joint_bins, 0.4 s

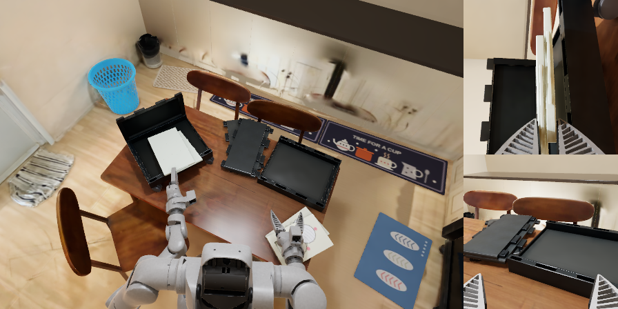R joints -128 4 7 -163 5 -17 7, 336 -249 213, 93 2 -38, 1 -100 -3, 119. L joints 74 33 25 -126 68 51 -6, 543 291 158, 96 22 -18, -16 -10 -98, 19. Camera -142 -9 1416, 54 1 -84, 6 -100 2

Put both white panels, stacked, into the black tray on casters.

128 128 128 128 128 128 128 252 126 126 129 132 127 128 127 0
